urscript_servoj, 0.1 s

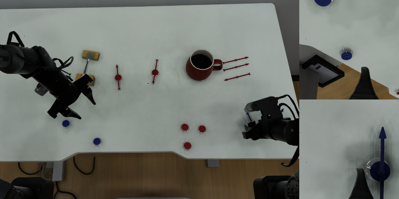R joints -21 139 -17 -15 -45 -24, 216 -325 26, 35 12 -93, 29 -96 -1, 42. L joints -7 119 -51 -31 40 -27, 255 195 111, -18 -33 -93, 72 -69 10, 51. Camera -1 5 855, 35 0 -94, -2 -100 -1
servoj([-0.3731, 2.4220, -0.3010, -0.2629, -0.7937, -0.4217]) # right
rq_move(148) # right
servoj([-0.1260, 2.0803, -0.8858, -0.5406, 0.6938, -0.4699]) # left
rq_move(124) # left

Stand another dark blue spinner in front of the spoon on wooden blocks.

servoj([-0.3510, 2.4665, -0.3335, -0.2410, -0.8122, -0.4165]) # right
rq_move(149) # right
rq_move(123) # left
